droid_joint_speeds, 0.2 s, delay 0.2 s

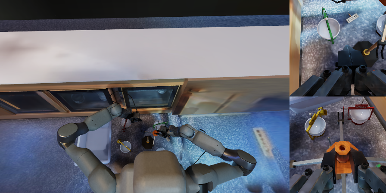R joints -30 21 -31 120 40 -27 -28, 348 -71 335, 19 68 -71, 96 -27 -1, 18. L joints -27 -42 85 -91 -52 9 44, 454 45 344, -5 -65 -76, -100 8 -1, 0. Camera 37 43 1508, 50 -3 -87, -5 -100 1

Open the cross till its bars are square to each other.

[0.01, 0.22, -0.03, 0.07, -0.01, -0.20, 0.13, 1.00, 0.00, 0.00, 0.00, 0.00, 0.00, 0.00, 0.00, 1.00]
